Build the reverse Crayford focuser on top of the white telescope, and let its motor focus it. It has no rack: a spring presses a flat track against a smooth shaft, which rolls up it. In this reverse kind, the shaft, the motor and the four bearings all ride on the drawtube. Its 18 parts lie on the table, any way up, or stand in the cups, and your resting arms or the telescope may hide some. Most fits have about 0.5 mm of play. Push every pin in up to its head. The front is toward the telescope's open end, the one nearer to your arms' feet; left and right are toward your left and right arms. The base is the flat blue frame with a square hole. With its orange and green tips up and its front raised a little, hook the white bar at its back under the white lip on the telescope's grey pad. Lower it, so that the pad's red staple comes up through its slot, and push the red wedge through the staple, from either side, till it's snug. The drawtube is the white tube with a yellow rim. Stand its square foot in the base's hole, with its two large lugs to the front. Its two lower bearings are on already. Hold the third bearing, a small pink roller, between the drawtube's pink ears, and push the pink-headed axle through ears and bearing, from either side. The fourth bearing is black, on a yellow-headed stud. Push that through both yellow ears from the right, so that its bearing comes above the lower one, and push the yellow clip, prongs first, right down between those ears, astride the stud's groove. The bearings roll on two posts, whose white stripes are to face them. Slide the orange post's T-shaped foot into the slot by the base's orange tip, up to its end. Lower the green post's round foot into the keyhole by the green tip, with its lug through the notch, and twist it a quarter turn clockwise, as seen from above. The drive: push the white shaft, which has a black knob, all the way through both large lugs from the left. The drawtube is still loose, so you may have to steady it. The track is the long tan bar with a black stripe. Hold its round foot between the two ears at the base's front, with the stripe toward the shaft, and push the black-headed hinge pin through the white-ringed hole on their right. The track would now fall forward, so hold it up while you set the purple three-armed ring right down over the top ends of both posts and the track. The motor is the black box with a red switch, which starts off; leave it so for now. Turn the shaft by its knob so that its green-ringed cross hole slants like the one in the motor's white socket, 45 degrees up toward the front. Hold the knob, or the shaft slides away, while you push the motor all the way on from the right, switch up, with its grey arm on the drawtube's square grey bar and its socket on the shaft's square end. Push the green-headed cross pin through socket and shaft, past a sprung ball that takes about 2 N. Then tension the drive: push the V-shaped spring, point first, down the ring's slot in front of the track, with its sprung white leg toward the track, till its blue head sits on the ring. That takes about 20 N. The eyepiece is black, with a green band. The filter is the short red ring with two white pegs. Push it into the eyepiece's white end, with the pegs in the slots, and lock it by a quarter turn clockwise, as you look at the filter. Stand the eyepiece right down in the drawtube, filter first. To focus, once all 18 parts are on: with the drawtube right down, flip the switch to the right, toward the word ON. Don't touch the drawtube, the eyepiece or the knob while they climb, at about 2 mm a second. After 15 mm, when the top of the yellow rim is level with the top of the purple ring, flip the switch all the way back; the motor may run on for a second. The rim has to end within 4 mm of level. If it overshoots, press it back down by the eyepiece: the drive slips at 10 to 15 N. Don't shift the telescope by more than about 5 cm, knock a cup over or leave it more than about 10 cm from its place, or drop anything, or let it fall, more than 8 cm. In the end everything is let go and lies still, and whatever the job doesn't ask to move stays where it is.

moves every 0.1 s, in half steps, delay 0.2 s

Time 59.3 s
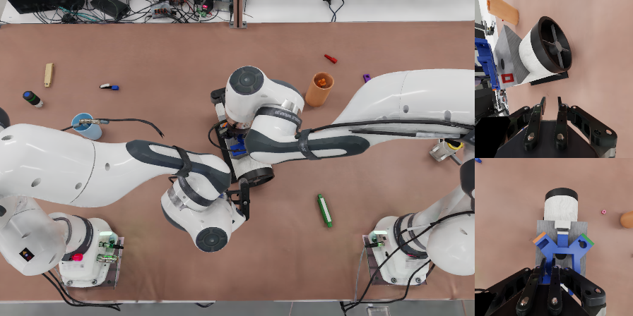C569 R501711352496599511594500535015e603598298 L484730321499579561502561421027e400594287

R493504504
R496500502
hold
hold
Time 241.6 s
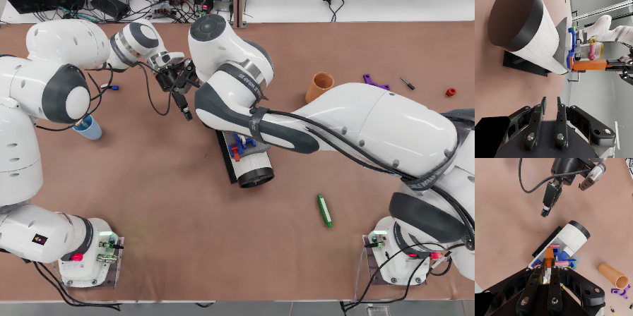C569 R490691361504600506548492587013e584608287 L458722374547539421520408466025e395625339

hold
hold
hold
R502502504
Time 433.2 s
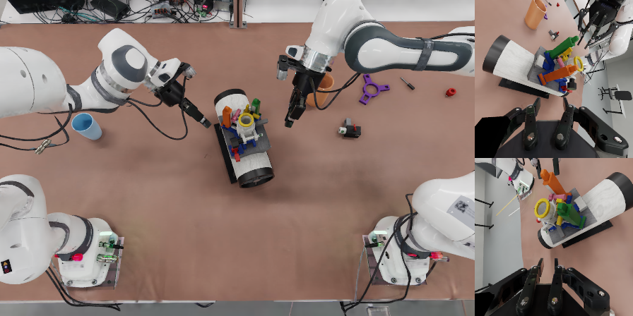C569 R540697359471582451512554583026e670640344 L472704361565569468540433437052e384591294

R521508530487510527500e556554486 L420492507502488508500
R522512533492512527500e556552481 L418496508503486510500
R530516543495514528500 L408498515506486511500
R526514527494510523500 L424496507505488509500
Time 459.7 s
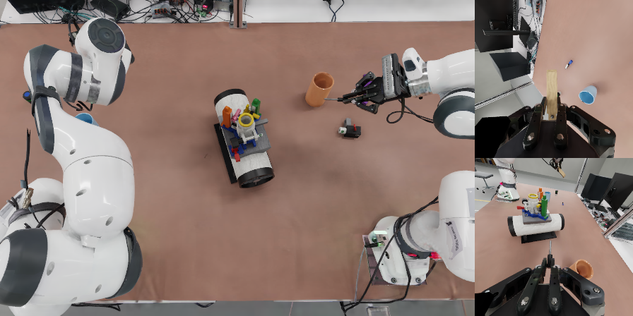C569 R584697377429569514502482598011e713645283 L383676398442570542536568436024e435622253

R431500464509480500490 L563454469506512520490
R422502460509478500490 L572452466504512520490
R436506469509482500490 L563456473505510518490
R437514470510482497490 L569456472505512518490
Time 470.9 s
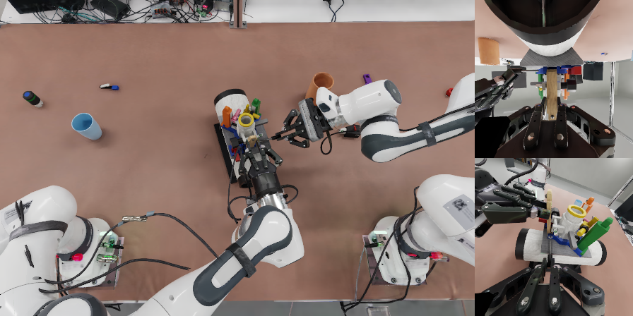C569 R533715353428569497472474592011e681629330 L511697342475509596403500475024e430648222

L499504503496494500490e510484519
L499504503496494500490
L499504503496494497490
L499502503496494497490
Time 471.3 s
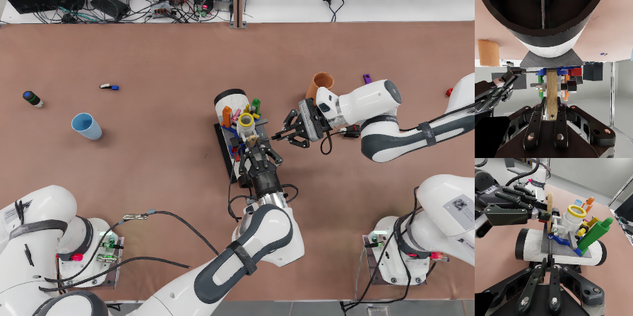C569 R533715353428569497472474592011e681629330 L511698343475510596403499475024e431647223

hold
hold
hold
hold
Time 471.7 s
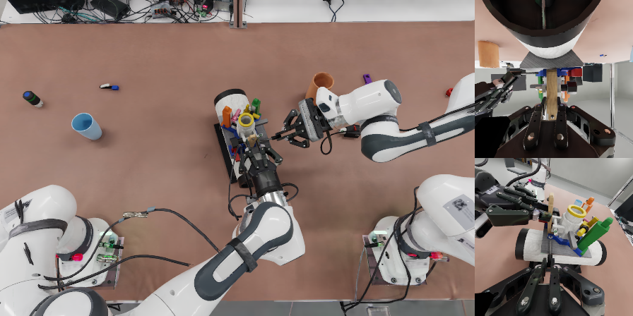C569 R533715353428569497472474592011e681629330 L511698343474512596403499474024e431646224

hold
hold
hold
hold
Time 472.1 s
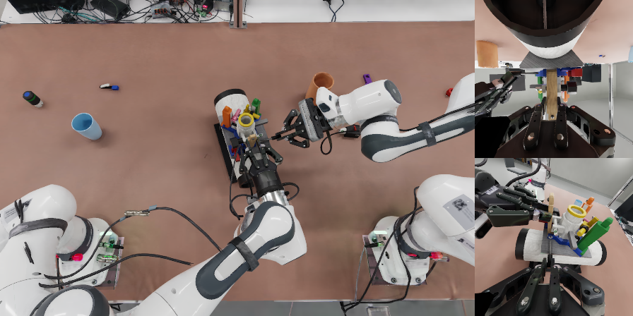C569 R533715353428569497472474592011e681629330 L511698343473512595404499473024e432646225

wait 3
R497500499497500499490
R495500498493500499490
R493500499490498498490
R490496498488498499490
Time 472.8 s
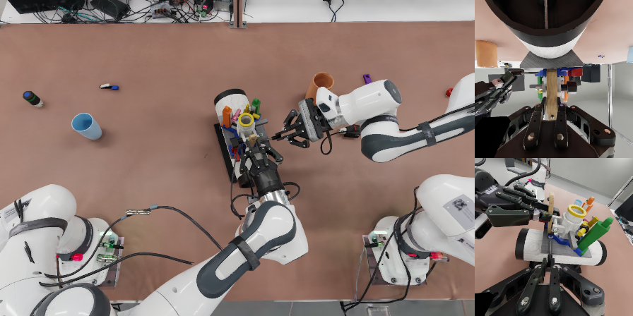C569 R533715353428569497472474592011e681629331 L511698343472513595404499472024e432646225

R487492500488498502490
R484490504488500502490
R484490504488500502490
R484490504488500502490
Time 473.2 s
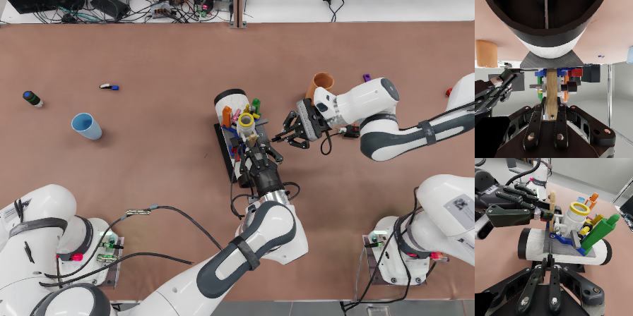C569 R533716352430571494470479593011e682631331 L511698343472513595404500472024e432646225

R482490505488500502490
R482492505487498500490
R482492505489498501490
R482492505492498502490
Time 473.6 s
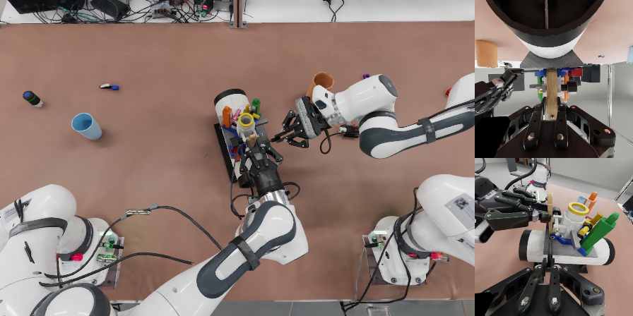C569 R533716352430571491471483594011e683634332 L511698343472513595404500472024e432646225

R482492505495500503490
R484494504
R487496505
R487496505
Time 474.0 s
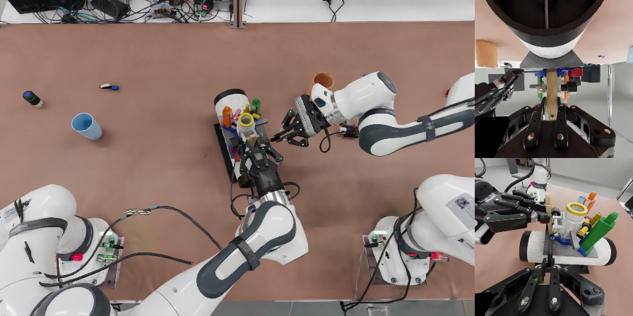C569 R532715352430571489470486594011e684636333 L511698343472513595404500472024e432646225

R488498504
R492498502
hold
hold
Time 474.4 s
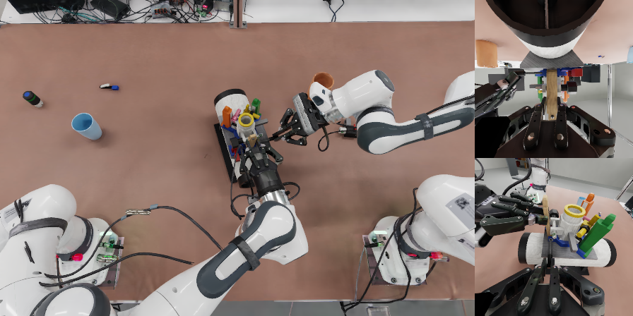C569 R531715353430570488470487595011e683636334 L511698343472513595404500472024e432646225

R504502500
R504502500
R504502500
R504502500
R504502500
R504502500
R504502500
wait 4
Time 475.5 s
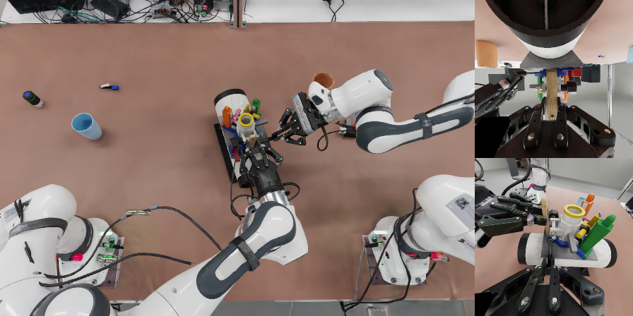C569 R531715353430570488471487595011e683637334 L511698343472512595404500472024e432646225

hold
hold
R500500496
R500500496
R500500496
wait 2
R500500500499500503490
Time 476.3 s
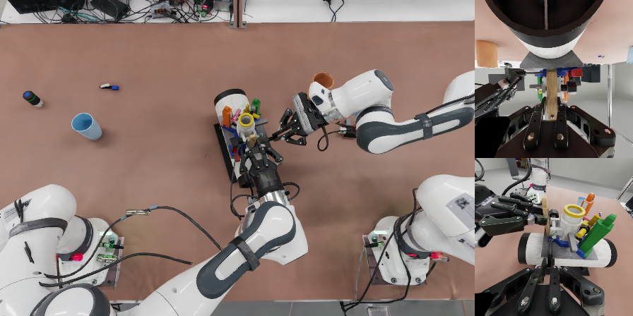C569 R531715353430570488470487595011e683637334 L511698343472513595404500472024e432646225

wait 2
R496500500
R492498498
R489498497
R488500495
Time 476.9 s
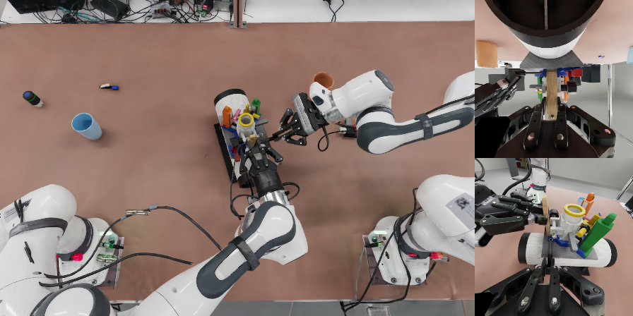C569 R531715353430570488471487595011e683637334 L511698343472513595404500472024e432646225

R486500496
R484502495
R485502497
R486502499
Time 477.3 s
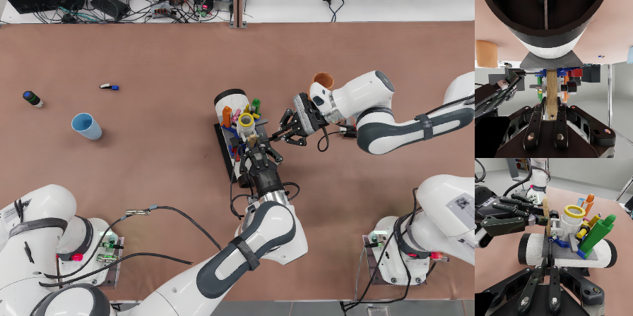C569 R530715352429569488471487595011e683637334 L511698343472513595404500472024e432646225

R488502499
R488502499
R488502499
R489502501
R489502501
R489500501
R488500499
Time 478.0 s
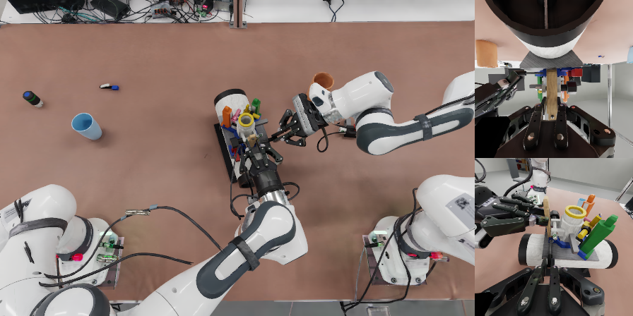C569 R530715352429569487470487595011e682637335 L511698343472513595404500472024e432646225

R493498499
hold
R505500502
R508500502
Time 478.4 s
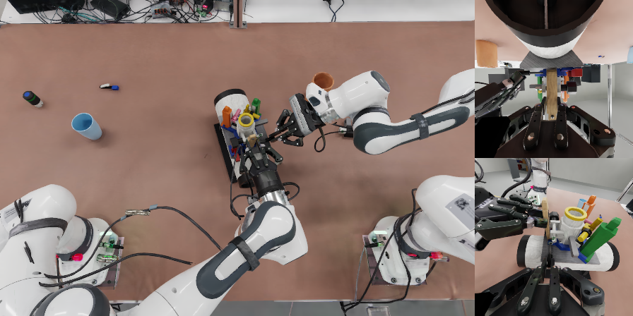C569 R528715352429569487470487594011e681637336 L511698343472513595404500472024e432646225

R508500502
R508500502
R508500502
R508500502
R508500502
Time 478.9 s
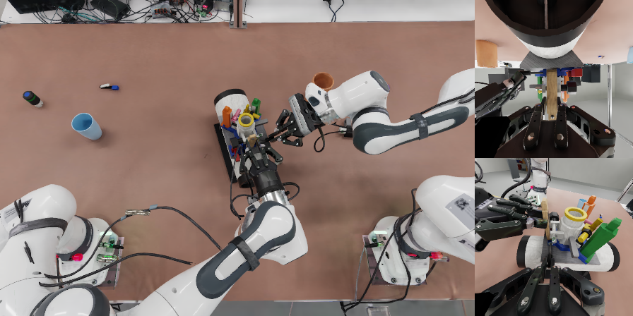C569 R528715352429569487470487595011e681637336 L511698343472513595404500472024e432646225

R508500502
R507500501
R504500500
hold
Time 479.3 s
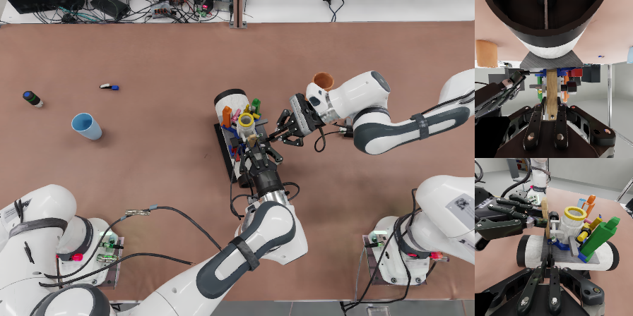C569 R528715352429569487470487595011e681637336 L511698343472512595404500472024e432646225

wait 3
R497500499
R495500498
R492500498
R492500498
R489500497499500503490
R486500496
R485500497
R484500495
R484500495
R484500495
R484500495
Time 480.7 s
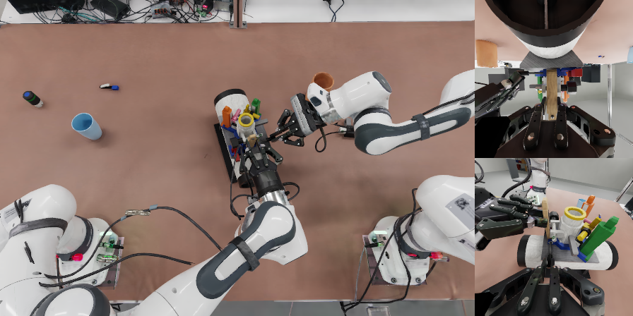C569 R529715352429569487471487595011e681637336 L511698343472512595404500472024e432646225

R485500497
R486500496
R488500499
R493500499
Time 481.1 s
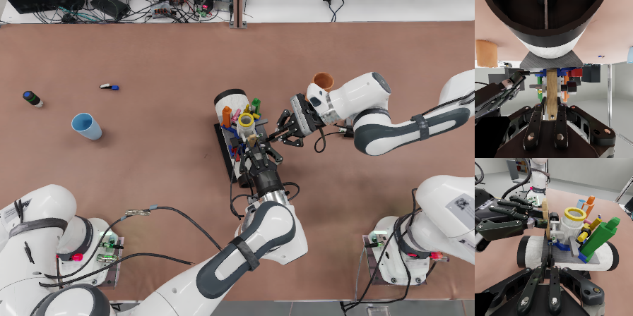C569 R528715351428568487471487595011e681637336 L511698343472512595404500472024e432646225

R496500500
hold
hold
hold
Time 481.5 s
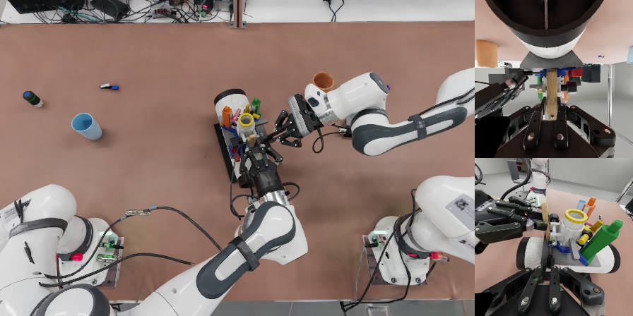C569 R526715351428568487471487595011e679637337 L511698343473512595404500472024e432646225

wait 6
R498500501
R496500500
R492502498498500501490
R487502498
R485502497
R482500496499498503490
R480500497
R479500495
